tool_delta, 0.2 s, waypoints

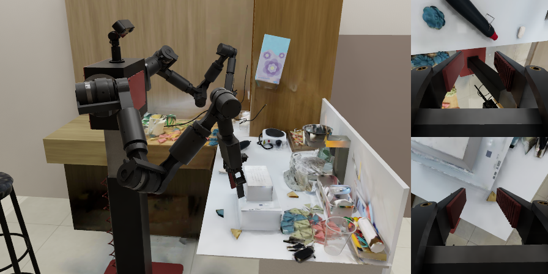R 110 582 1063, 19 96 20, 35 12 -93, 49. L 108 542 1869, -14 89 -44, -7 -45 -89, 50. Camera 745, 0 34 94, 100 0 0

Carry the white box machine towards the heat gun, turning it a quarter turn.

R507502496500501493502 L504513498493499498502
